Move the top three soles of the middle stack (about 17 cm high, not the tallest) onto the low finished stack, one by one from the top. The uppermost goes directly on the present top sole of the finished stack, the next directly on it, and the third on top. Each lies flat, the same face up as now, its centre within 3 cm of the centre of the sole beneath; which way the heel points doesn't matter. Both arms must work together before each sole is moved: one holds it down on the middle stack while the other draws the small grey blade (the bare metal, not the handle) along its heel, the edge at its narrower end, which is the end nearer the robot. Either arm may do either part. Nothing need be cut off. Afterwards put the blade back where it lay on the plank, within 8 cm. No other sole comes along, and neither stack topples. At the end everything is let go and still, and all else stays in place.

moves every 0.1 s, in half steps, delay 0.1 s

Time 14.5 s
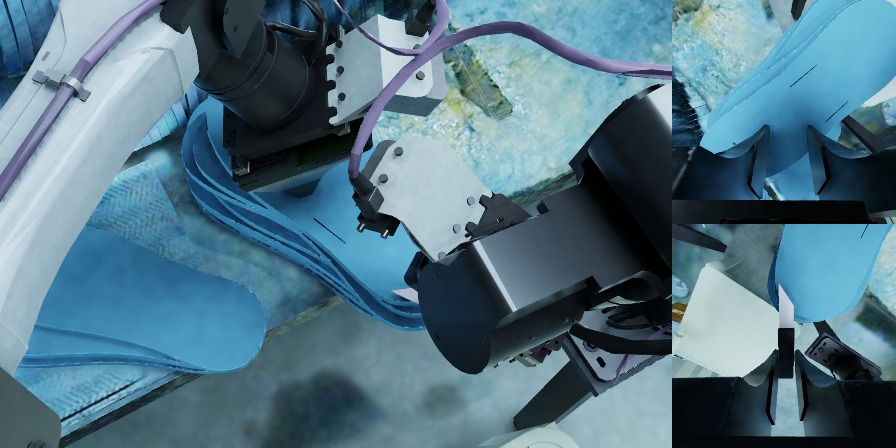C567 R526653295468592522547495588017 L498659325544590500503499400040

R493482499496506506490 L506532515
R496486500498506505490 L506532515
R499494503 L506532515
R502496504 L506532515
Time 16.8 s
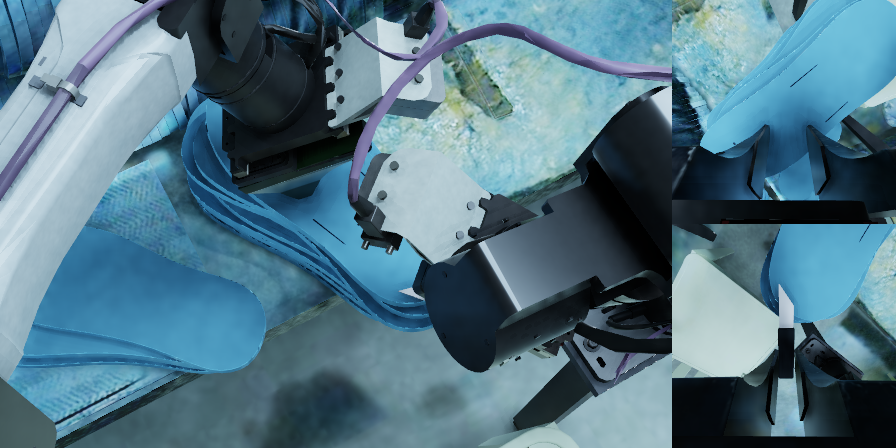C567 R529655297468592524535488593017 L498659325545590501503500400040

R544512538520448492500 L504532509
R537516539524446490500 L504532509
R534516540524446490500 L504532509
R527514541525446488500 L504532509
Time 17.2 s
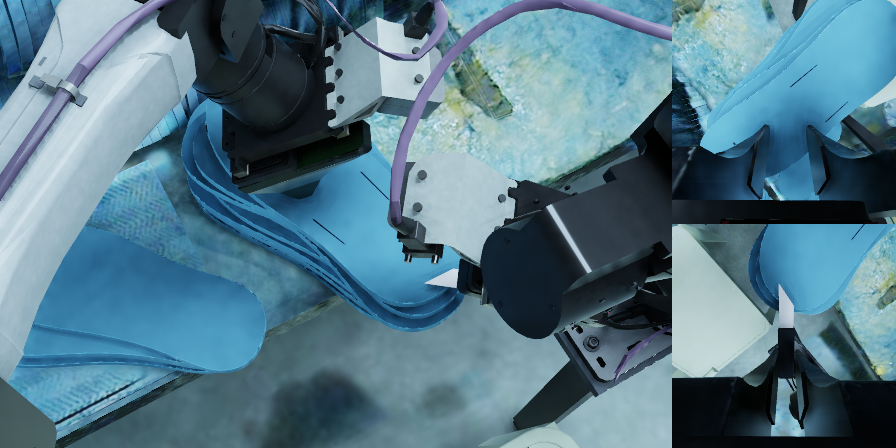C567 R535654302463590522514482597017 L498659325545590501503500400040

R523512540527448487500 L504532509
R519510542529448486500 L504532509
R520512544529446486500 L504532509
R517510547531446485500 L504532509
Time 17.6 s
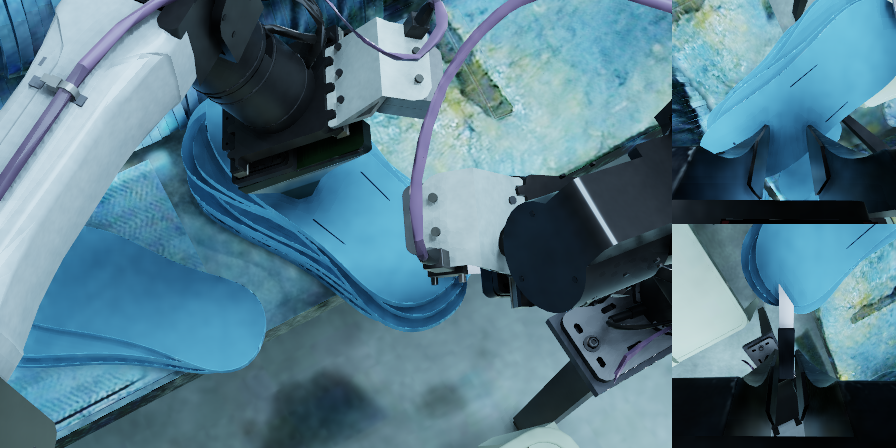C567 R537654307460589523492471595017 L498659325545590501503500400040

R514508546531446485500 L504532509
R509506544534444482500 L504532509
R504506542533444480500 L504532509
R519500540525458483500 L504532509
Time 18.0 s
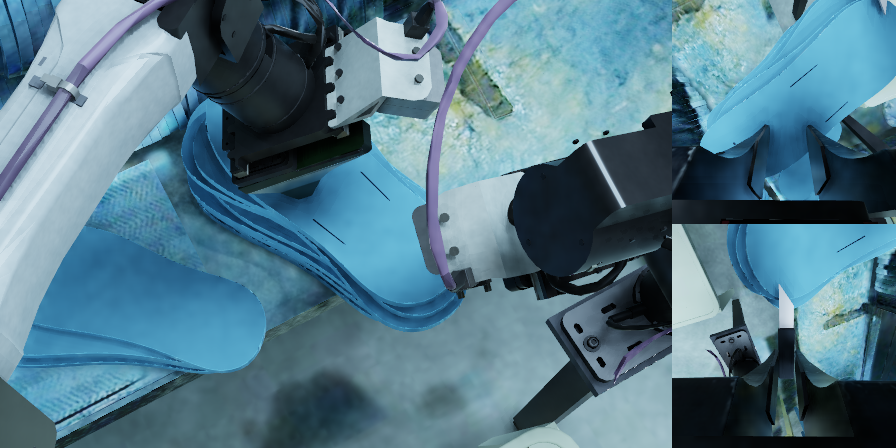C567 R538653312458587525473462588017 L498659325545590501503500400040

R536492539514474488500 L504532509
R544492545502494495500 L504532509
R544496549491510499500 L504532509
R539502547481520501500 L504510509
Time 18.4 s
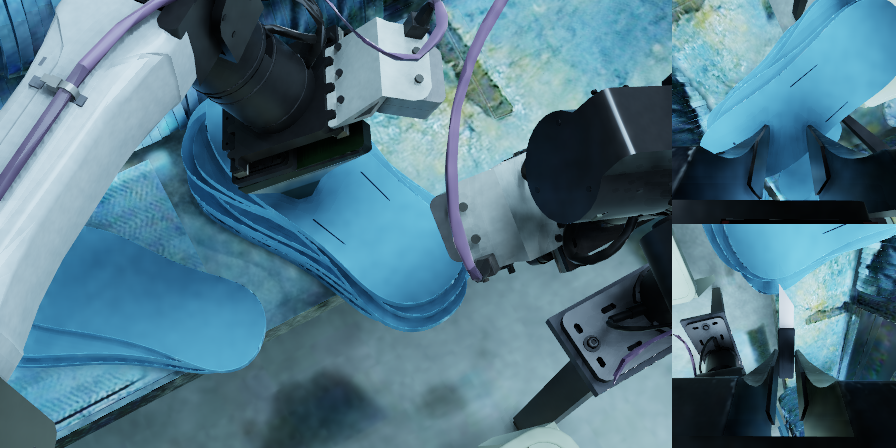C567 R542651321459586529465455583017 L498659325545590501503500400040

R531506539476520504500 L504488509
R524508533472518505500 L504474509
R518508529469514508500 L504464509
R510506524470510512500 L500476500
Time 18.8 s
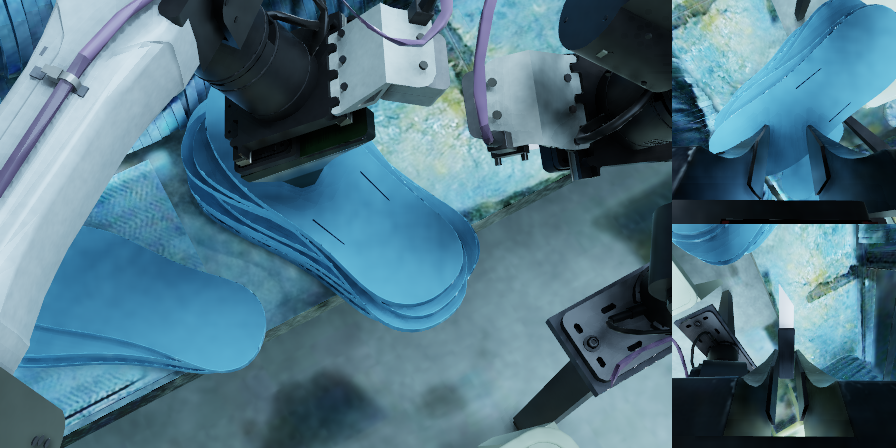C567 R549651331465588532490463592017 L499656327545589502503501400040

R501502519474504515500 L498494496493500505500
R491498510478496515500 L498508496493500505500
R483498501484490513500 L500510500495500504500
R482500499486488512500 L502506504
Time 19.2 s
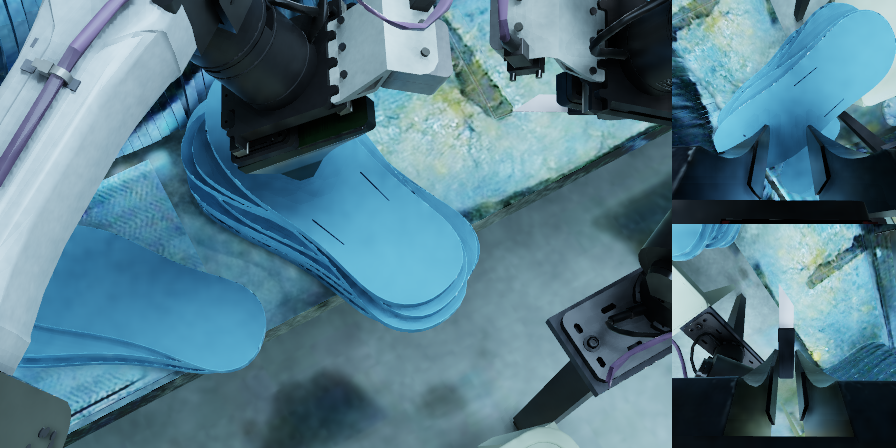C567 R553651338466590528506472596017 L499653326545590501503500400040

R485500500487492512500 L502506504
R489498505487496512500 L502504506
R489498505487498512500 L502504504
R489498505487496512500
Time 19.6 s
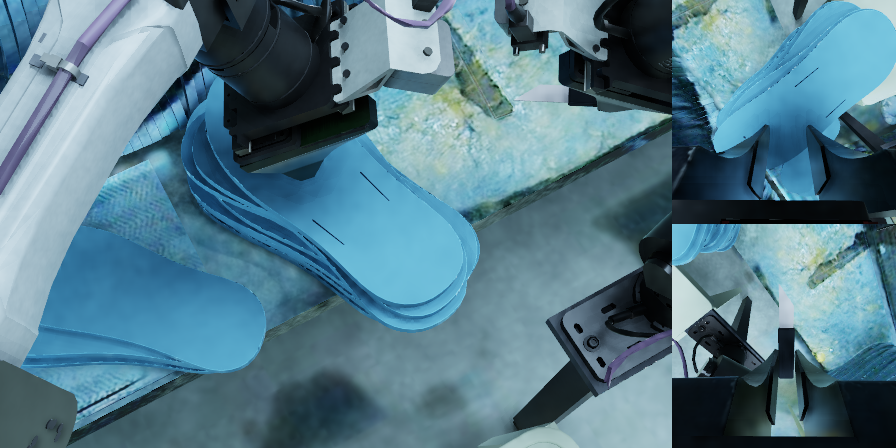C567 R553651339465590526510477597017 L499654327544590500503499400040

R491498504487498512500
R487498501489494511500
R485498495493490509500
R484498492495488509500
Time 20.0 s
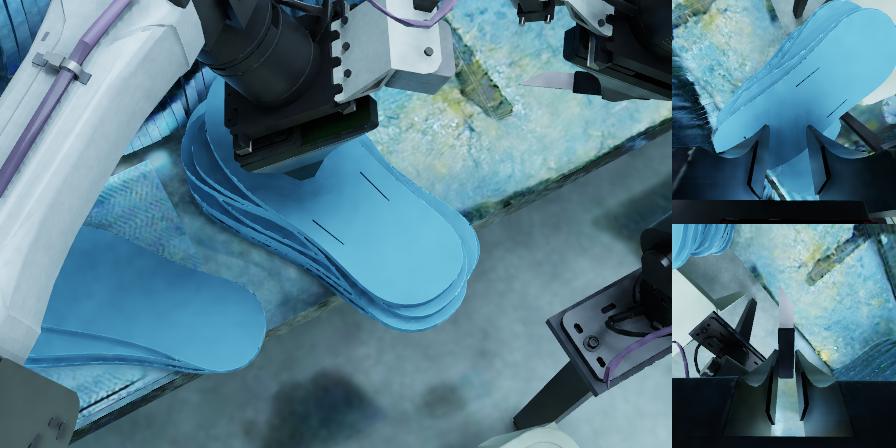C567 R554651342465591524516481597017 L499654327543590500503499400040

R483498490495488509500
R484498492495490509500
R484498492495490509500
R486500493497492508500
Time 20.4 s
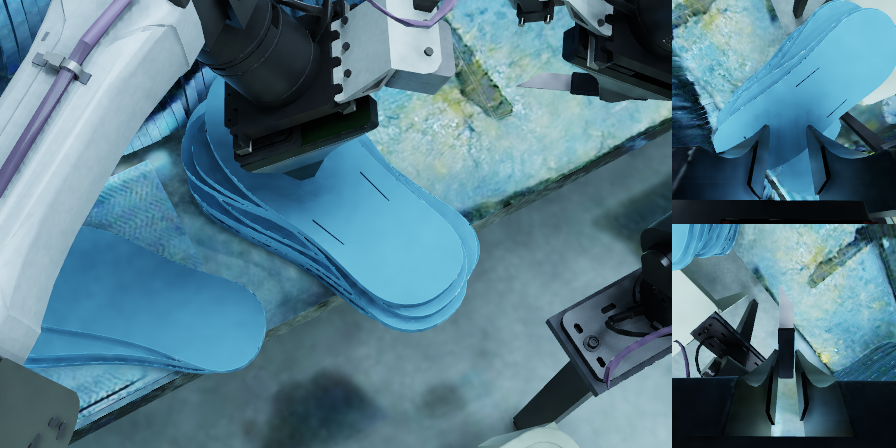C567 R554651341463590522514482597017 L499654327543590500503499400040

R491500495498494505500
R495500498
hold
hold
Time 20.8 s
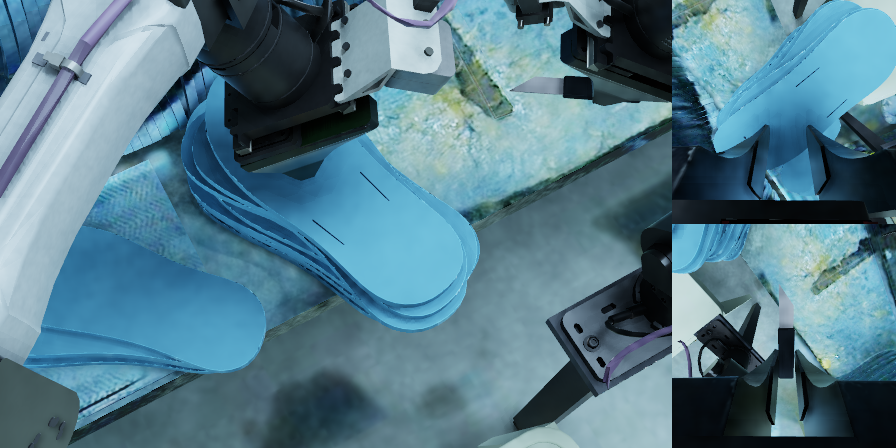C567 R552651341460590520511483598017 L499654327543590500503499400040

hold
hold
R503500471498510501500
R504500440496518502500
R507502417494526500500
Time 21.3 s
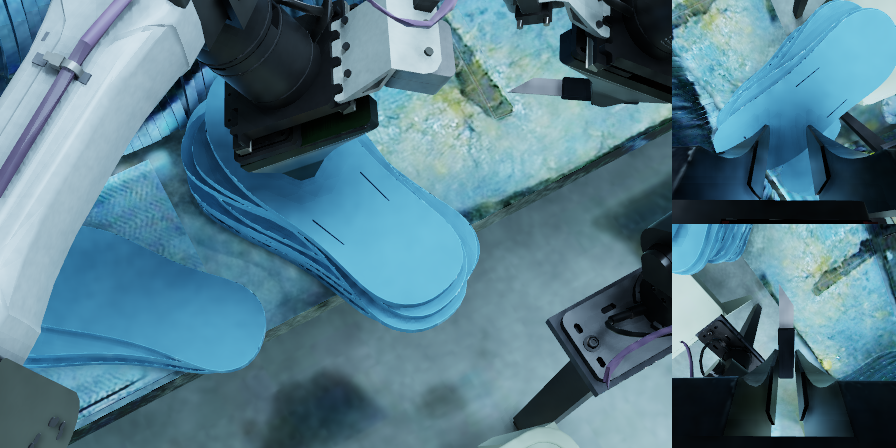C567 R552650339459589519511484598017 L499654327543590500503499400040

R513506406494536500500
R519516410488546496500
R518520421489554494500
R504520436490556496500 L503510501
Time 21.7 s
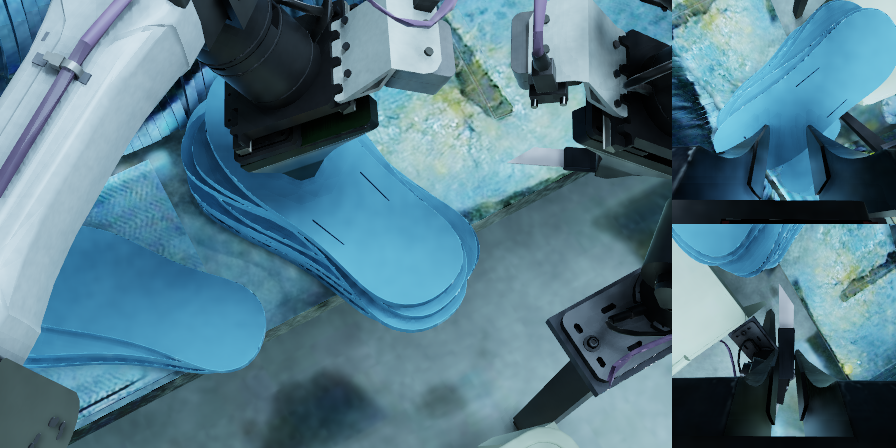C567 R550648321455588515509488599017 L499654327543590500503499400040

R489516446494556500500 L504520505
R479514459497554503500 L504528505
R457512464500546504500 L502532506
R441510466499538509500 L503530507
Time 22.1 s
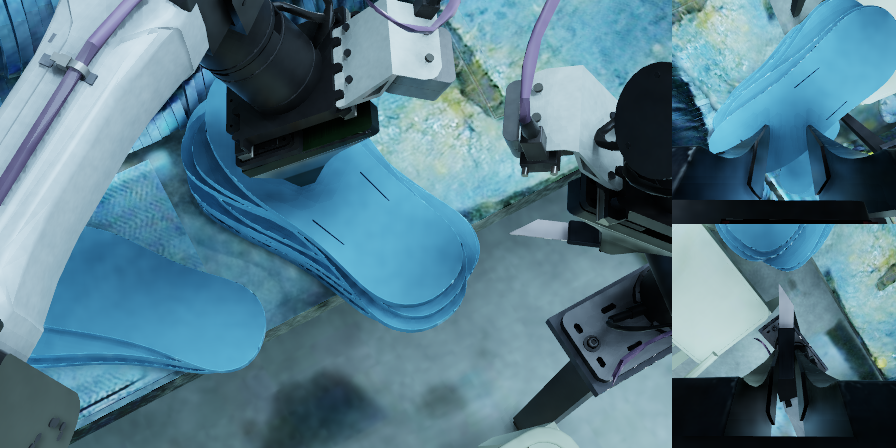C567 R549650308459591513517494598017 L499657326543590499503498400040

R433506467499528513500 L503526507
R419500462498528516500 L503524507
R414498459496528517500 L503530507
R422494467498528516500 L502534506
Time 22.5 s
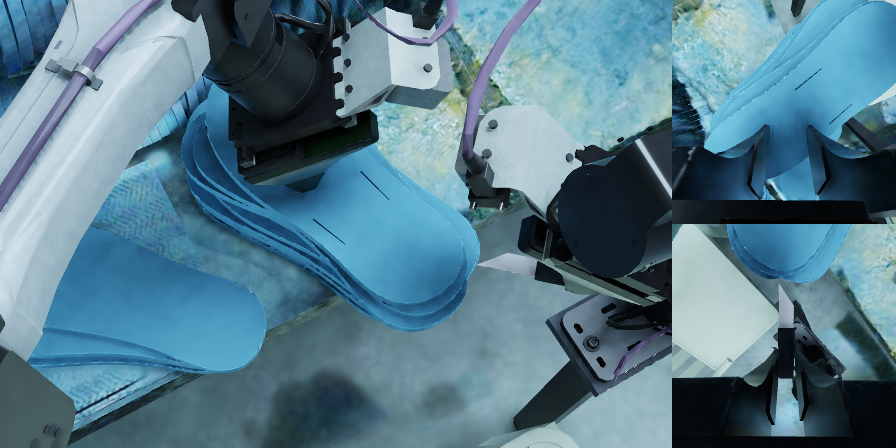C567 R542652302464592516527494596017 L499659327543590500503498400040

R427492474497532514500 L502532506
R436490481496534512500 L502532506
R442490485496534512500 L502532506
R450492488498532512500 L502532506
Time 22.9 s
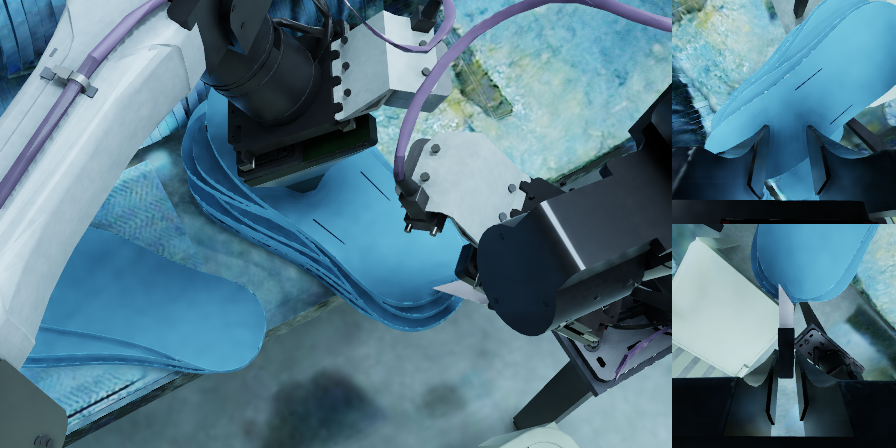C567 R534653297468593518537495593017 L499659327544590501503500400040

R458498493501526508500 L502532506
R462500498503524507500 L502532506
R466504501505520507500 L502532506
R471500503506516508500 L502532506
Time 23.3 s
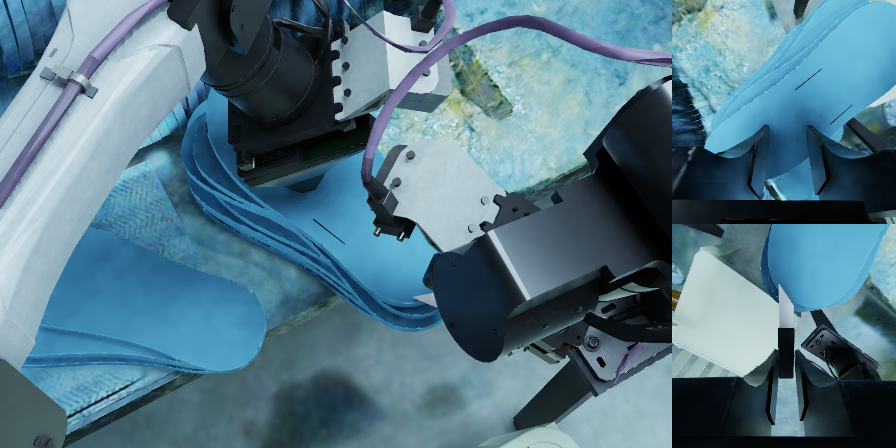C567 R530654295472594519545495589017 L499659327544590501503500400040

R474504506507514508500 L502532506
R477508507509510505500 L502532506
R480510508510510503500 L502532506
R480508508510508504500 L502530506
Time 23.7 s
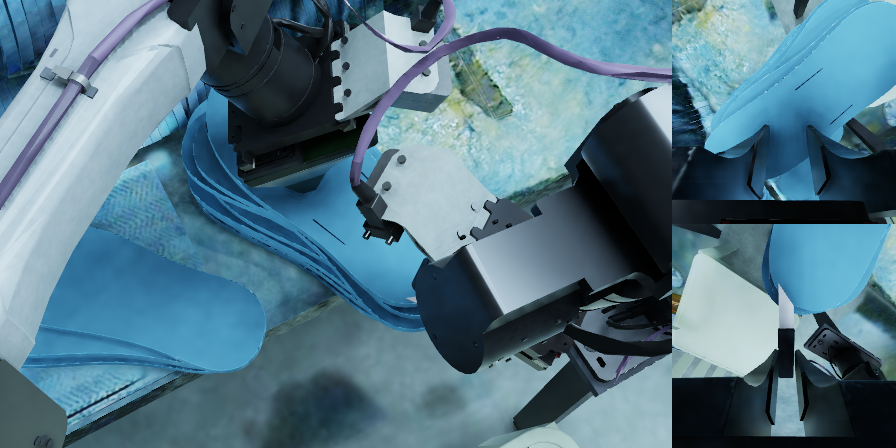C567 R529655294474594520547494588017 L499659327544590501503500400040

R482504509509508505500 L502532506
R482502509507508508500 L502532506
R484500509507508508500 L500530506
R484500509507508508500 L502532506
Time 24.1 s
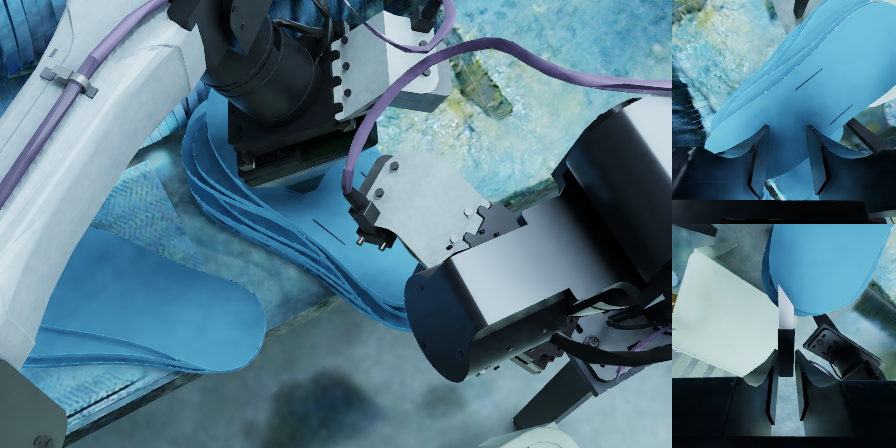C567 R529656294476595521547492588017 L499659327544590501503500400040

R484500509507508508500 L502532506
R486500508506506508500 L502532506
R490498506505504507500 L502532506
R493498505 L500532506
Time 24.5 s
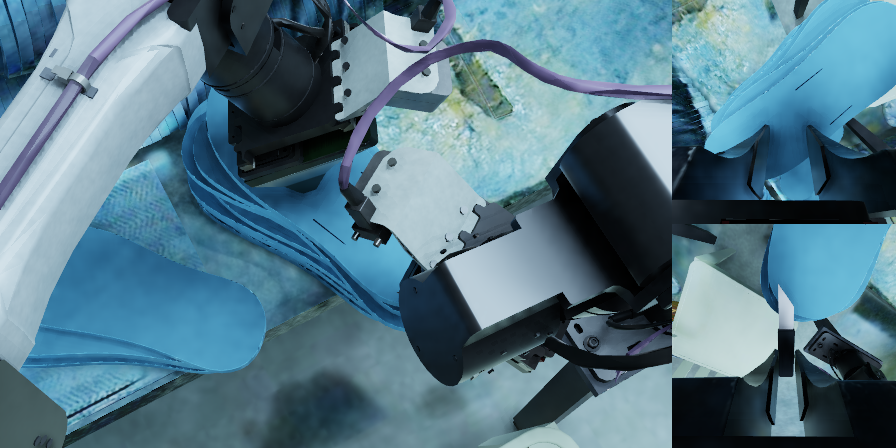C567 R527656295474594524550492586017 L499659327544590501503500400040

L502532506
L502532506
L502532506
L500532506
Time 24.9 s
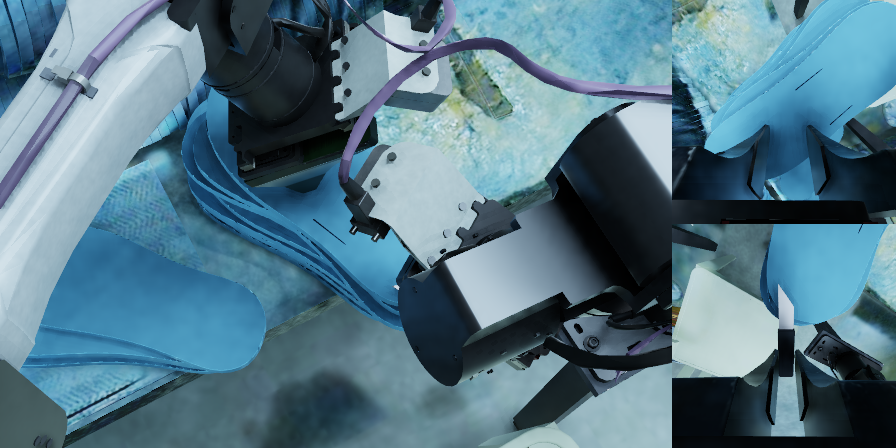C567 R526656295473593526551491586017 L499659327544590501503500400040

L500532506
R508504499503488497500 L502532504
R513508501508476493500 L502532504
R523510508511464489500 L500532504
R532514515514456488500 L502532504
R541514522515452489500 L500532504
R546510529513450490500 L500532504
